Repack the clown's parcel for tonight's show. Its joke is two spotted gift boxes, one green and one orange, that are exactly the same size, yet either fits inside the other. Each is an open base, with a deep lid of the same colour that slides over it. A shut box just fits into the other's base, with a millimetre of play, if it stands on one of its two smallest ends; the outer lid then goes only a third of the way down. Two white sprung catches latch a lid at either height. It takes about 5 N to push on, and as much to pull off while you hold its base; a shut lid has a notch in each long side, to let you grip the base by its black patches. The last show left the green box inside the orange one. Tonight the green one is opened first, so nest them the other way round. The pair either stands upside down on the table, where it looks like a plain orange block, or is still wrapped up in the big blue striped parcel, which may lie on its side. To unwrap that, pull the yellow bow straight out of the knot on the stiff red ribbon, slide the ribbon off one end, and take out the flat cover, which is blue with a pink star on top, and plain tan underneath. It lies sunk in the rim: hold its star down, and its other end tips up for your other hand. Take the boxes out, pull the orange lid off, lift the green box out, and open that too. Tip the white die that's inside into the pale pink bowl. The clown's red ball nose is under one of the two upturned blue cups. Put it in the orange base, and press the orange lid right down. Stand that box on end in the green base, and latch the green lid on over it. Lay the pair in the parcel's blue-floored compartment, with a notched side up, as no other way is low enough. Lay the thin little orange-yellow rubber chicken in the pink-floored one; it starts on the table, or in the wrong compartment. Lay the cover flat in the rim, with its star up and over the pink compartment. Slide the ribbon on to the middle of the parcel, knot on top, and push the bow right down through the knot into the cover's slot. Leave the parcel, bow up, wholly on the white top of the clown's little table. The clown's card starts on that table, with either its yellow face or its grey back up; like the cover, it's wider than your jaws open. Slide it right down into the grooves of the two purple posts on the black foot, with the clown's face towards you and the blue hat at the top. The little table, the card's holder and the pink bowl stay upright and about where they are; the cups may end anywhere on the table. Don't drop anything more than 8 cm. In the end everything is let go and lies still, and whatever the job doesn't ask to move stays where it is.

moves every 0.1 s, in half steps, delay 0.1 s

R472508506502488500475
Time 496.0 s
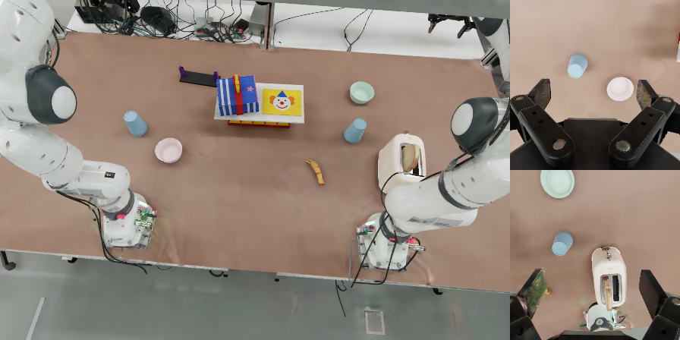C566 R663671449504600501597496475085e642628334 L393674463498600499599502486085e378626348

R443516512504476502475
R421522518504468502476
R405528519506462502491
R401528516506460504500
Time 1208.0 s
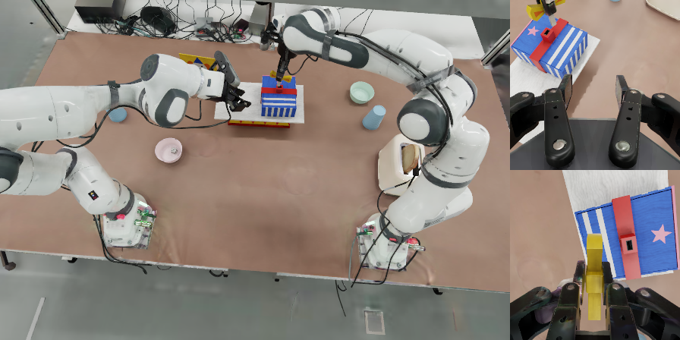C566 R531716443490599494524508597016e615641355 L499697402564571530543499410045e365627319

R506540554507472481490 L492498499
R507542546505478484490 L492498499
R511544541505480484490 L492500499
R511540535503484486490 L492500499
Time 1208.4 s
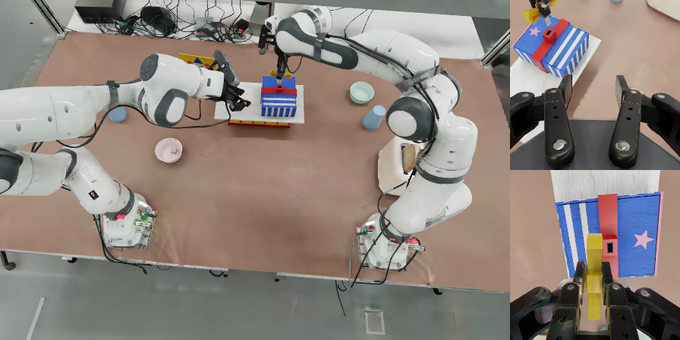C566 R531720449497600497511503599016e611646360 L499697402564571530543499410045e365627318

R508538527503488490490 L492498499
R506534524501492492490 L492498499
R506532522502494494490 L492498499
R505534520502496494490 L492498499
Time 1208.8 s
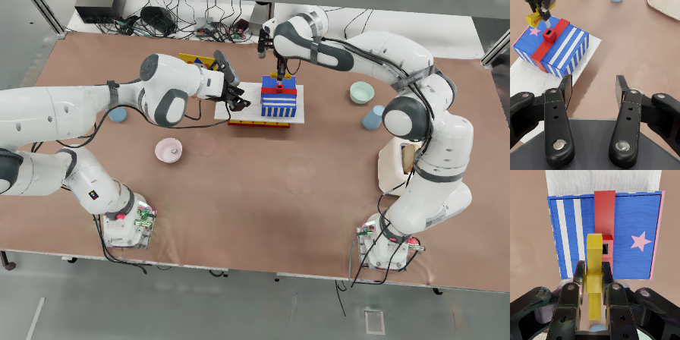C566 R532724451500600498507502600016e610648361 L499697402564571530543499410045e365627318

R504536520502496494490 L492498499
R504538520504496494490 L494498498
R504534520504496494490 L496498498
R504530520504496496490
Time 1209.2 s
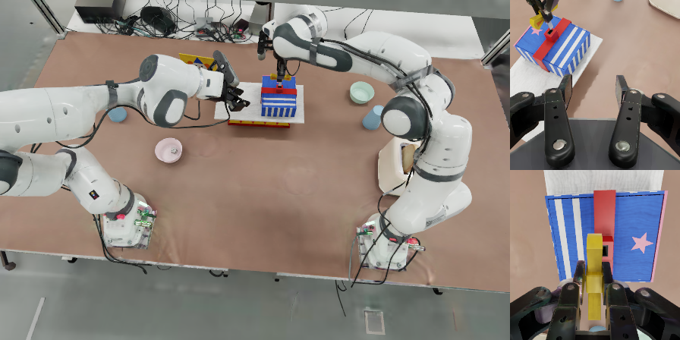C566 R532726451501600497506503600016e610648362 L498697402563571531544500410045e365627317

R505524518502498496490
R507522516502498496490
R507520516502496494490
R507520514502496494490
R505520514502496494490
R507520514502496494490
R507520514502496494490
R507520516502498494490
R507520516502498494490
R507520516502498494490
R507520516502496496490
R507520514502496496490
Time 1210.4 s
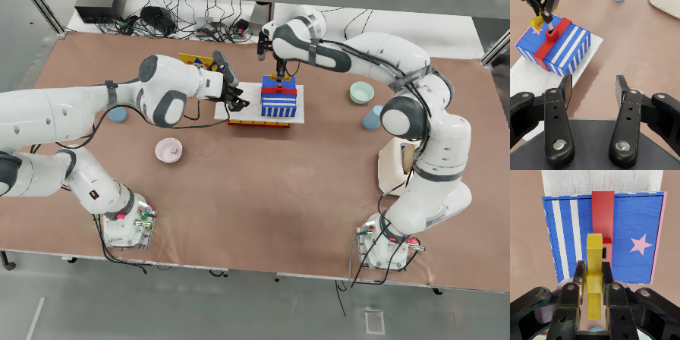C566 R532727451501600498506502600016e610649362 L498697402563571531544500410045e364627317

R505518514
R503514512
R503512512
R503512512
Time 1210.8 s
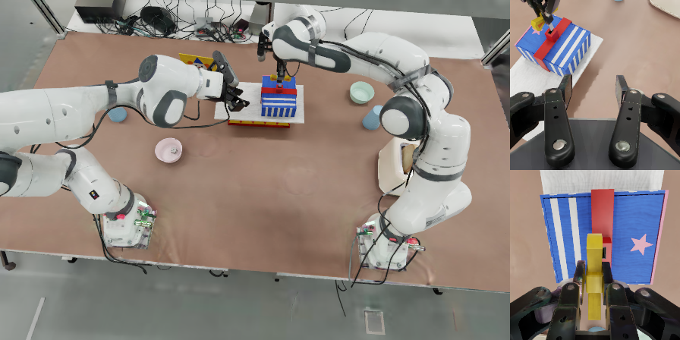C566 R532728452501600497506503600016e609649363 L498697402563571531544500410045e364627317

R503512512
R503512512
R501510510
R499508508
R498502506
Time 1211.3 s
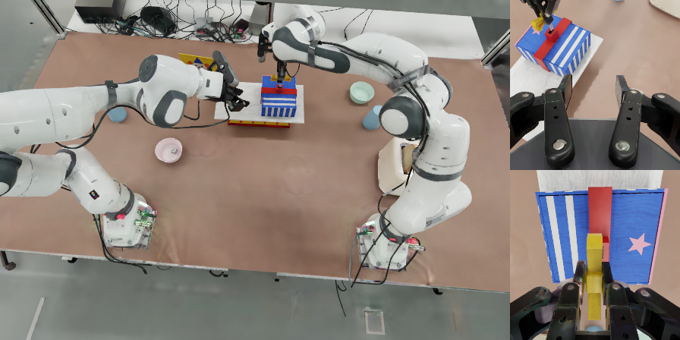C566 R533729453503600498505502600016e609650363 L498697402563571531544500410045e364627317

R498498504
R498496504
R498496504
R498496504
R498496504
R498496504
R498498504
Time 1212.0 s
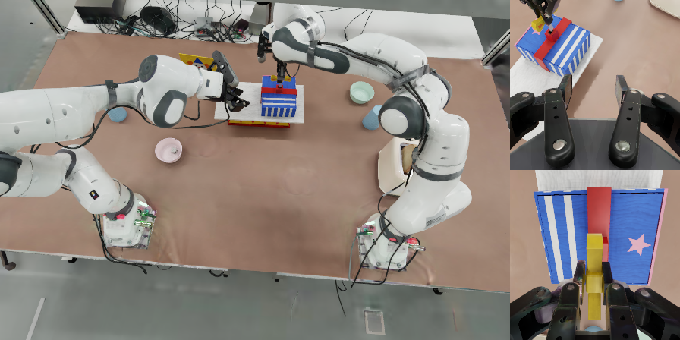C566 R533730453503600498505502600016e609650363 L498697402563571531544500410045e364627317

hold
hold
hold
hold
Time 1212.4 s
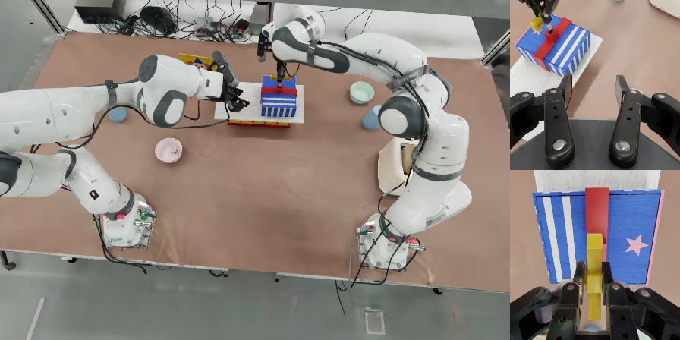C566 R533730453502600499505501600016e609650363 L498697402563571531544500410045e364627317

hold
hold
hold
hold
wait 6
